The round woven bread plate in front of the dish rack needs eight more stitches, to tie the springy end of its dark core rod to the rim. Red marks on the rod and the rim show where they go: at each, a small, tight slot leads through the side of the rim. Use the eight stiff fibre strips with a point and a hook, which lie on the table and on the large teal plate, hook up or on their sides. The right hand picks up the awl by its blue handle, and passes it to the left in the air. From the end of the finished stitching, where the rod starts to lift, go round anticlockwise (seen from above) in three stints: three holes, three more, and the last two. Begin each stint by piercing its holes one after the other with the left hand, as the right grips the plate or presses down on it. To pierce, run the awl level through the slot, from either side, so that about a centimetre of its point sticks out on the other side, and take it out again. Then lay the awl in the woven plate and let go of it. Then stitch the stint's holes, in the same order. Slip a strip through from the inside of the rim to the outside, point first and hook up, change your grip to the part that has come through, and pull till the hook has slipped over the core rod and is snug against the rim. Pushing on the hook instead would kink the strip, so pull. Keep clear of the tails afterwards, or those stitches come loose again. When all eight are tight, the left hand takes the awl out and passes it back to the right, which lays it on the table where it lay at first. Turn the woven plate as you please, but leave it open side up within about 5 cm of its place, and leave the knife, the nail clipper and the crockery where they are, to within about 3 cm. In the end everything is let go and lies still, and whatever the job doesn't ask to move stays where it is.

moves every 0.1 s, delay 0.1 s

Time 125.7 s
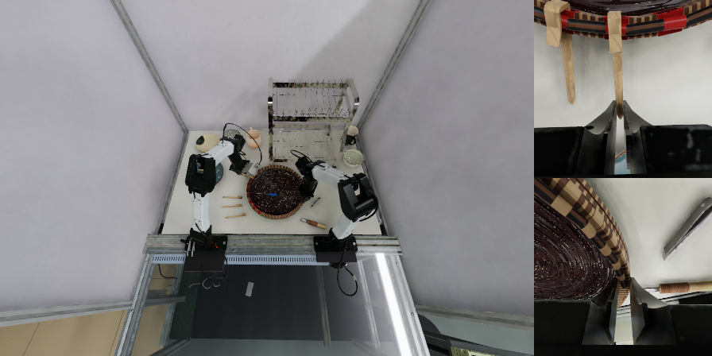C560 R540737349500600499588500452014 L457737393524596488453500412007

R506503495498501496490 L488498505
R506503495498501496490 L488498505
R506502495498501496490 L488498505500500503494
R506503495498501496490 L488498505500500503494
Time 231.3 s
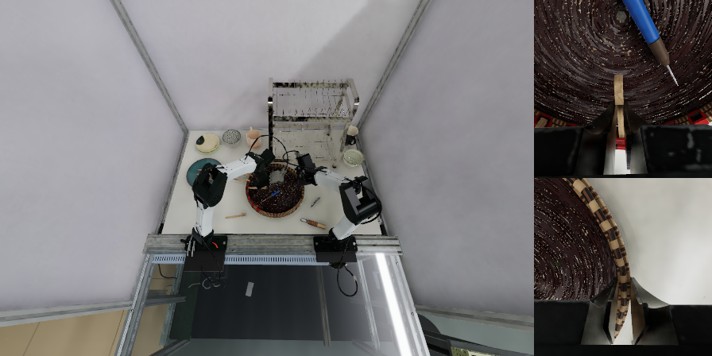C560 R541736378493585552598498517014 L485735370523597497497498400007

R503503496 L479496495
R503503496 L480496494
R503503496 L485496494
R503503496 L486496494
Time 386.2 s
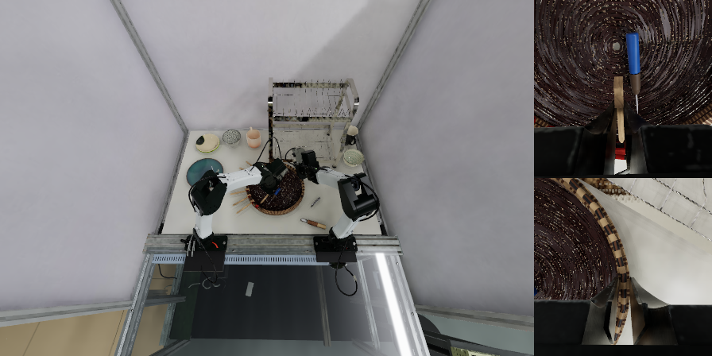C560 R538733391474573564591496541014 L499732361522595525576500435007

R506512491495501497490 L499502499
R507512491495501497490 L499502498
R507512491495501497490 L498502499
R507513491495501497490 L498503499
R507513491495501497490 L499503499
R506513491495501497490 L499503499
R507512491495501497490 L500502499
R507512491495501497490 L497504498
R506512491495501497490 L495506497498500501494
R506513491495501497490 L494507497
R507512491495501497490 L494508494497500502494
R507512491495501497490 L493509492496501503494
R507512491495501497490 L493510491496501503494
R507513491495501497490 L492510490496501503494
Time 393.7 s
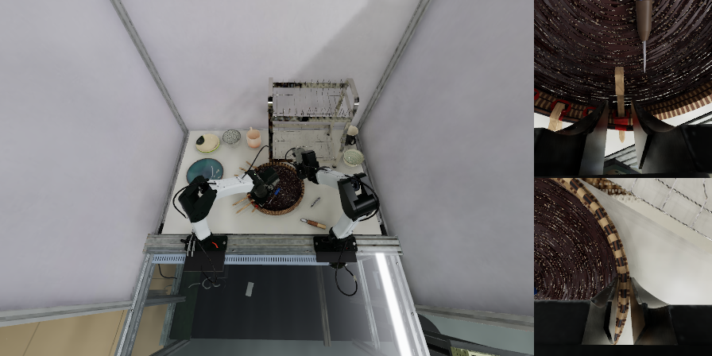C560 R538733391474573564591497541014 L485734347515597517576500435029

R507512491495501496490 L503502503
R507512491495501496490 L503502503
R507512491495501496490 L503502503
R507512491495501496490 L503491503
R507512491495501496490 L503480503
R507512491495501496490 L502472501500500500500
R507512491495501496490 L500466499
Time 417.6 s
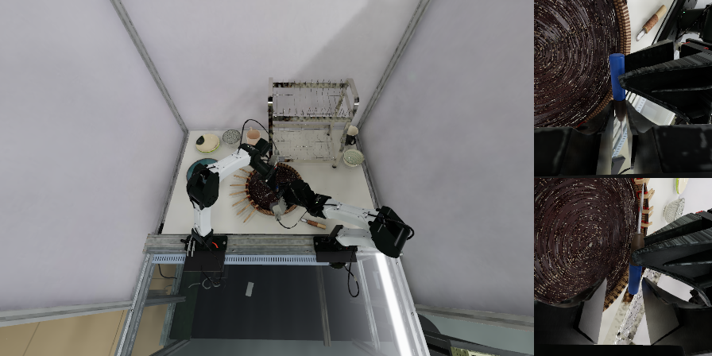C560 R508714357433557548463419545044 L504711355565569469545432442013

R496490507503500503500
R497489506503500503500
R497489505503500503500
R497489506503500503500
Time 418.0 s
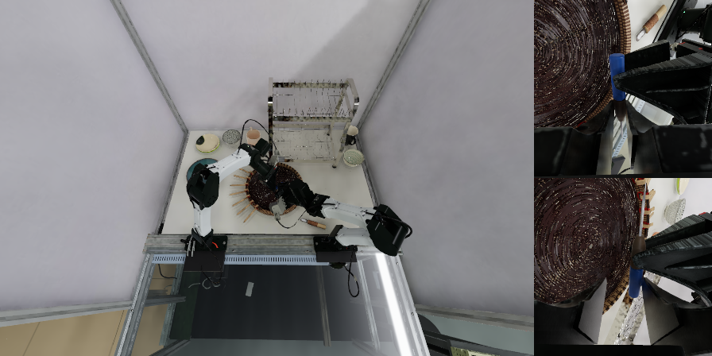C560 R507715357433557548464419545044 L504712355565569469545432442013

R497490505503500503500
R497491504502500502500
R498493503
R498494502
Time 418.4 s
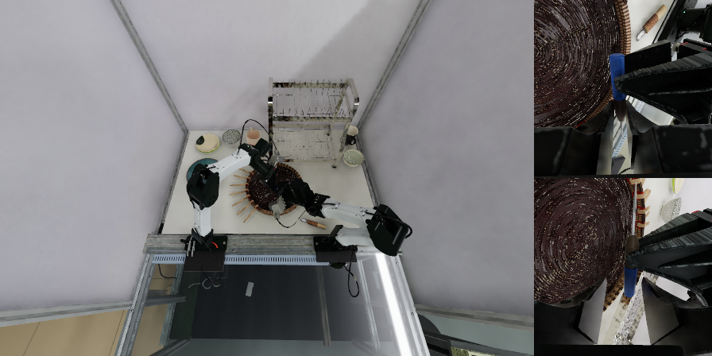C560 R507713358432555549465417544044 L504712355565569469545432442013

R499497501
hold
hold
hold
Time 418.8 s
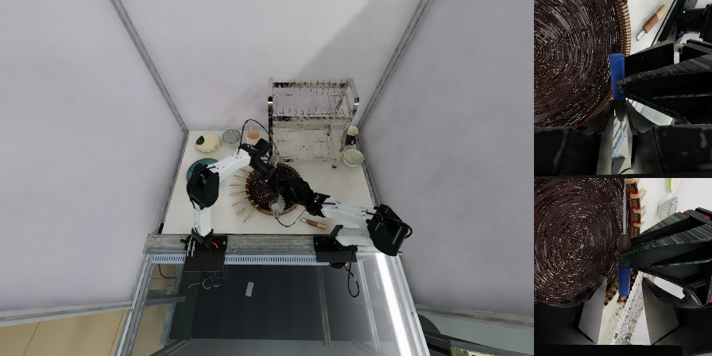C560 R506712359432554550466417543044 L504712355565570469545432442013

R500501499500499500460
R500501499500499500460
R501501499500500500470
R500501499500500500488
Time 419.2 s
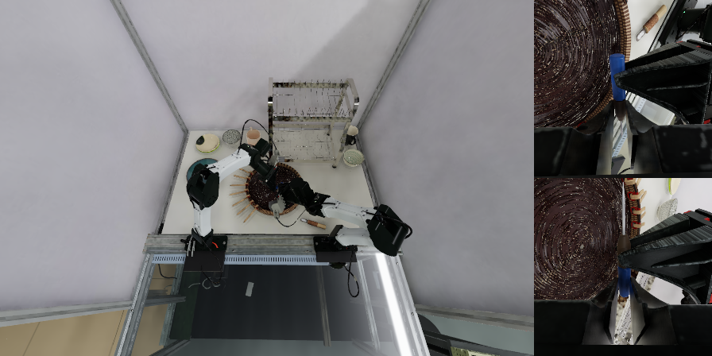C560 R506712359432554549465417543014 L504712355565570469545432442013

R501501499500500500488
R500501499500500500488
R501501499
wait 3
L500500500500500500538
L500500500500500500538
L500500500500500500534
R501502500
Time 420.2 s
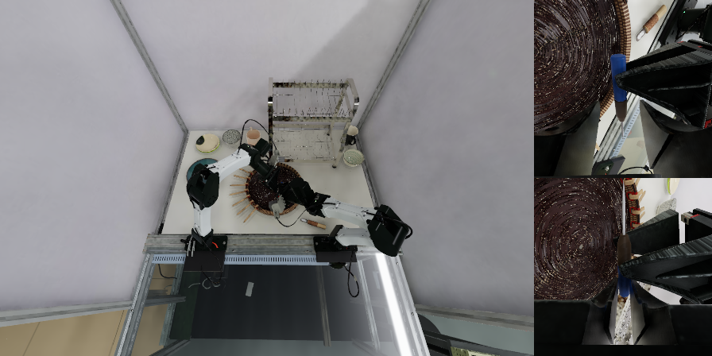C560 R506711359431553550466416543014 L504712355565570469545432442050

R501503500
R501504500
R500503499
R500503500
R500502500
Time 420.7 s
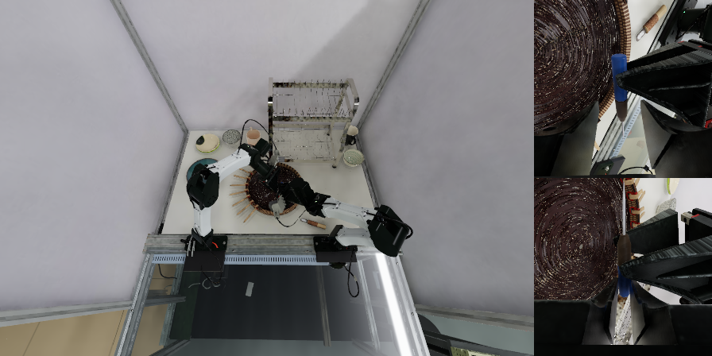C560 R506712358431553550466416543014 L504712355565570469545432442050

R500502500 L493491504
R500502500 L486482508
L477475511501499501500
L471469514503498501500
R508501500497505501490 L462474509507496503500
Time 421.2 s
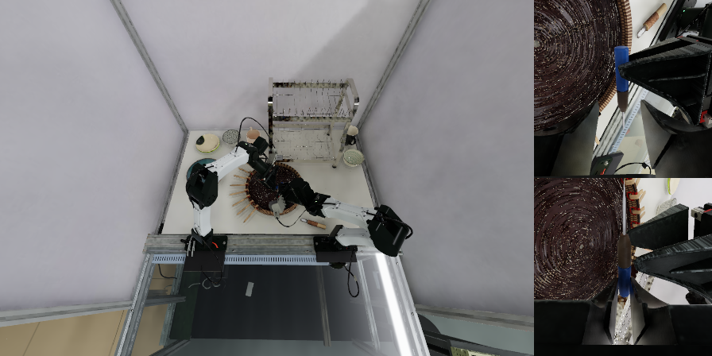C560 R506712358432554549466417543014 L500708358565570470547432444050

R515500501494510503490 L455478501510494506500
R520500502492513505490 L454479497512494506500
R525499502491517506490 L451482495513492508500
R528501502489518505490 L450488498514491509500
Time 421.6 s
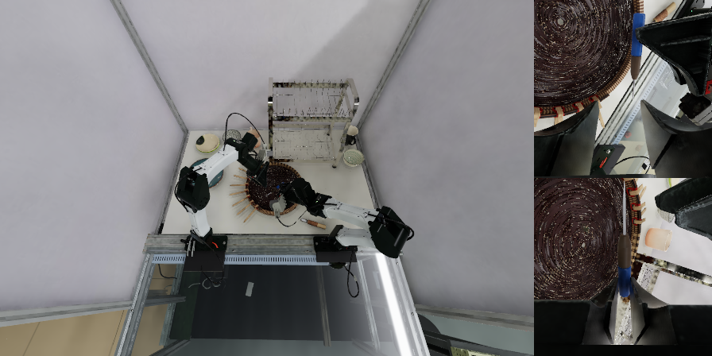C560 R509711359432552552473417548014 L488703358564575481554439442050

R529504501488518504490 L450495498513491510500
R530506501488519504490 L449496499514490510500
R531506501487520504490 L449495501515490510500
R530507500487519504490 L451494501515491510500
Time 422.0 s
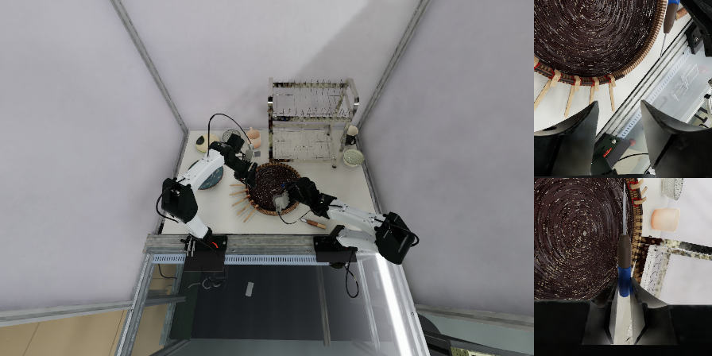C560 R516710359437553558485420558014 L473702357558581495565450443050

R530507500487519504490 L450494503515491510500
R530506500487519504490 L450494503515491510500
R528505499488519504490 L450496501514491511500
R526504500488519505490 L449496500514490511500
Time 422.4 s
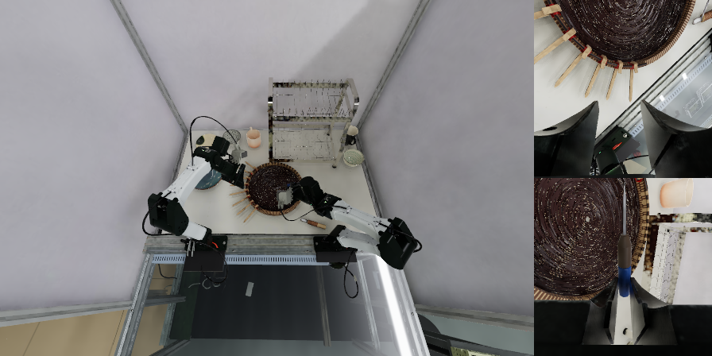C560 R523711360444556562499425567014 L460700357552585512574462445050

R525503501488520505490 L448496500514490512500
R523502502489519505490 L449496499513491511500
R522499502489520506490 L448496500513491512500
R520496503490520506490 L448496499513491512500
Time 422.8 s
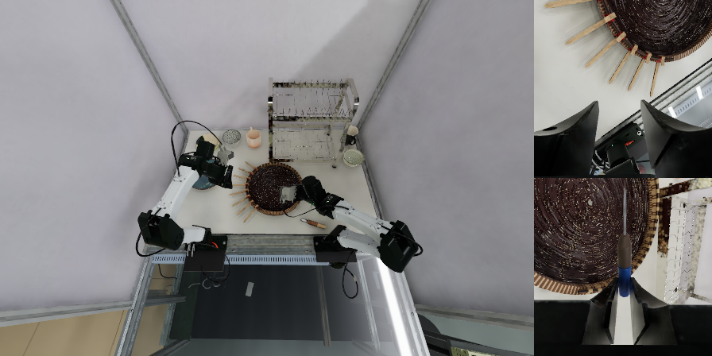C560 R529715360452560563513433573014 L446698357543586529583475450050

R518493504491519507490 L449497498512491512500
R517491505491520507490 L449497497512491512500
R517493505491520507490 L449496498513491512500
R516494505491519506490 L450496499512492512500
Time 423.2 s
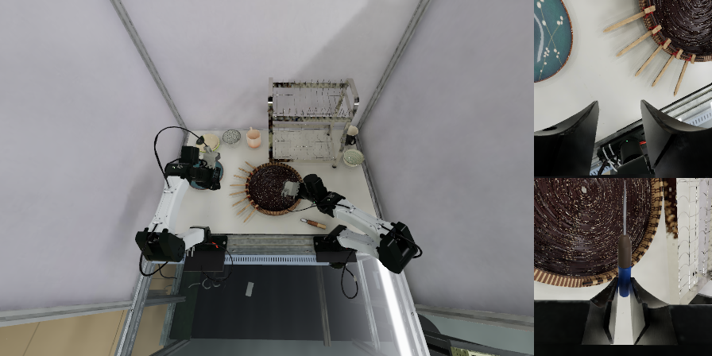C560 R533715360457563565527440575014 L433698356533585541589486457050

R517497505489521507490 L465497501509495510500
R519498505488524507490 L480497504507499507500
R520498506487526508490 L491499505504502505500
R520498505487527508490 L494499505503501504500
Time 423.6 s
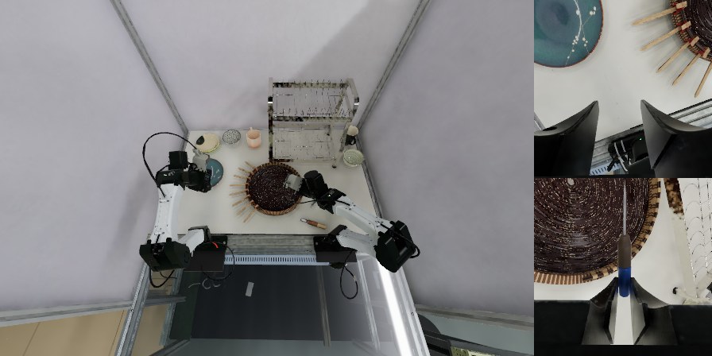C560 R538716362466567566546451574014 L424697355525584549592495462050

R519499505486527508490 L495498505503501503500
R519500504486527508490 L495498505503500503500
R518500504486527508490 L496498504503500503500
R518500503486528508490 L497498503
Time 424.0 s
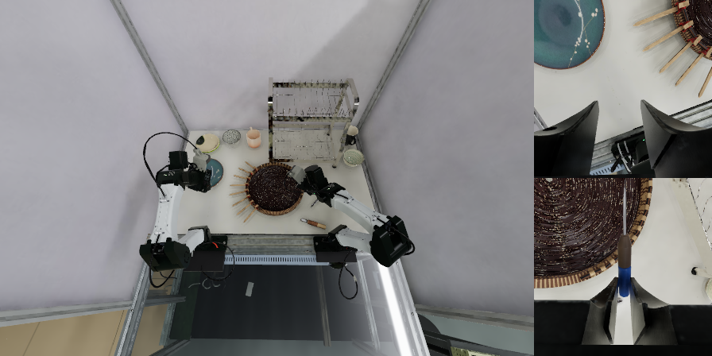C560 R543717364476573563566465566014 L423697356524583550592497461050

R517500503486528508490 L498499501
R517500503486528508490
R517500503486527508490
R517500502486527508490
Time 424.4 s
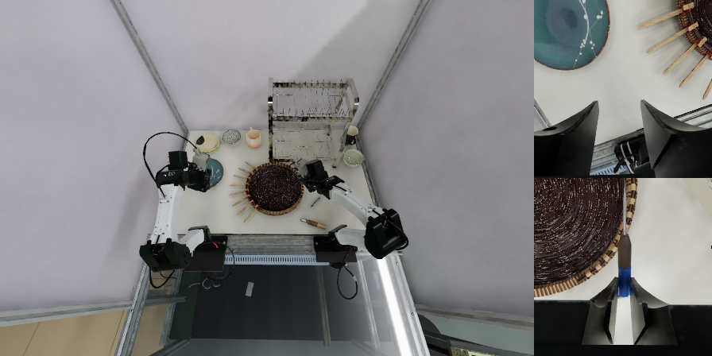C560 R546719366483579559581477554014 L422697357522583551592499461050

R515500501486527508490
R514501500485526508490
R513501500485526509490
R513501499485526509490
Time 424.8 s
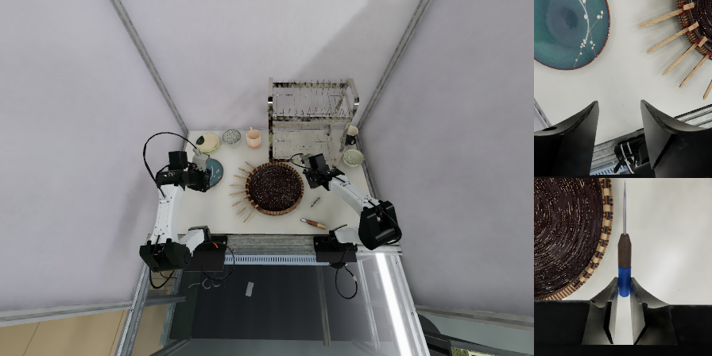C560 R552721368492585551594490532014 L422697357522583551592499461050

R512501499485526509490
R510502498485525509490
R509503498485525509490
R509505498484525509490
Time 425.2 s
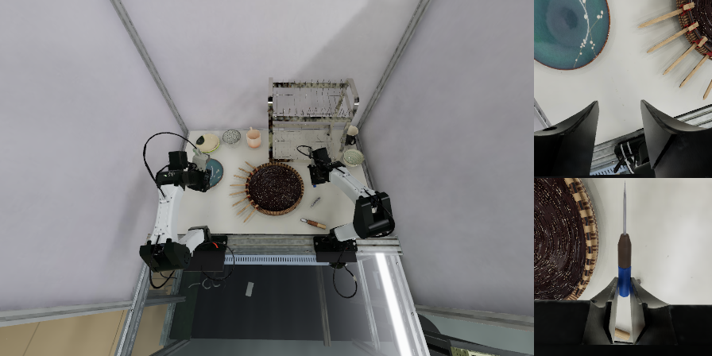C560 R555723370495591542600501509014 L422697357522583551592499461050

R507509498484524509490
R504511499485523508490
R502508496488517506490
R499506496491514505490
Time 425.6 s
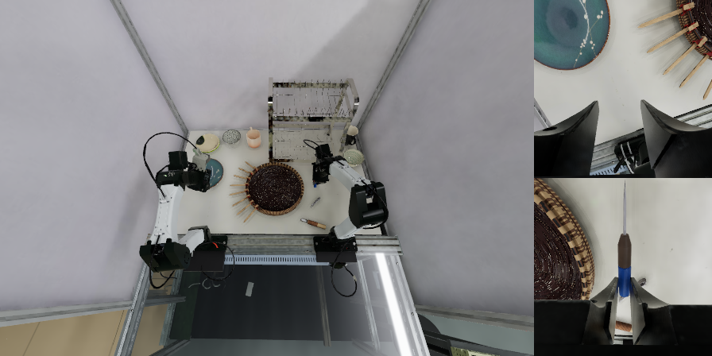C560 R558728371496595531599508487014 L422697357522583551592499461050

R498503497493511504490
R498502499494510503490
R499503500494509502490
R499503500495508502490
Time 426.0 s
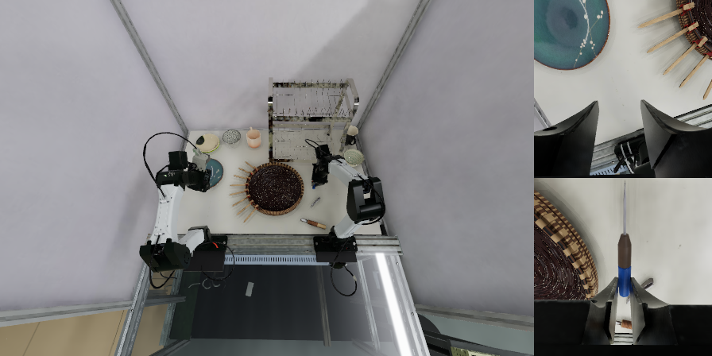C560 R557731371495596527597511479014 L422697357522583551592499461050

R500502501496508502490
R500502502496507502490
R500500502497506502490
R500497502498505501490
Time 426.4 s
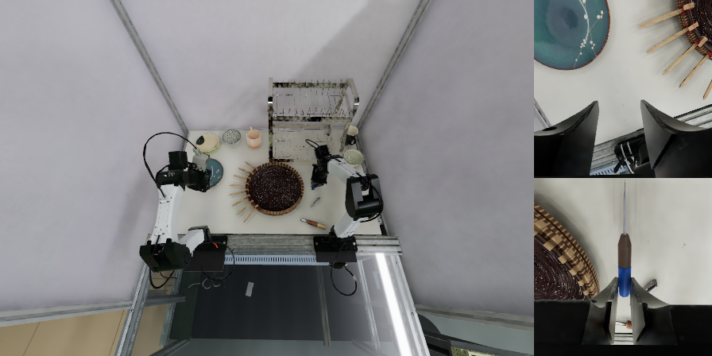C560 R557734370495597523596512473014 L422697357522583551592499461050

R500494503499503501490
R500493503
R500493503
R500493503
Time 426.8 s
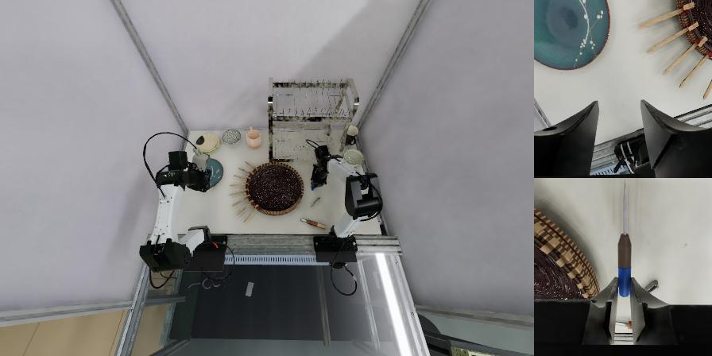C560 R557734371494597523595512472014 L422697357522583551592499461050

R501494501
R501498497
R501501494
R501502494
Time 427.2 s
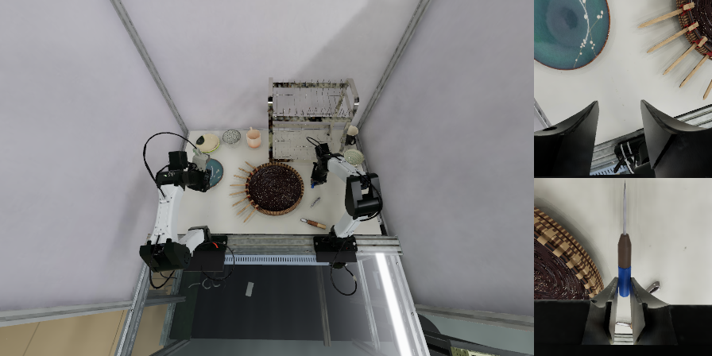C560 R557732372494597524595513471014 L422697357522583551592499461050

R501501496
R500500498
hold
hold
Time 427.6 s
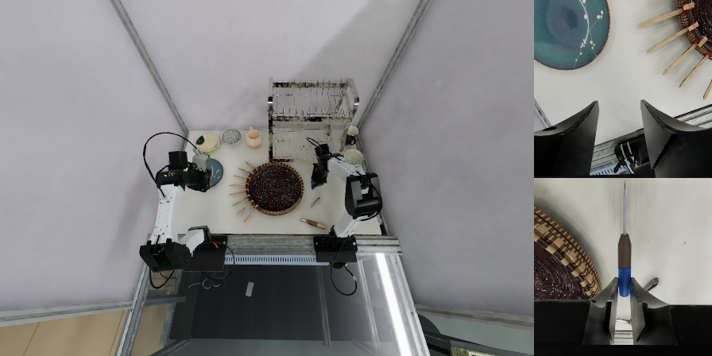C560 R557733371494597522595512470014 L422697357522583551592499461050

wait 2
R500507502
R500515502
R500521503
R500524503
R501521501
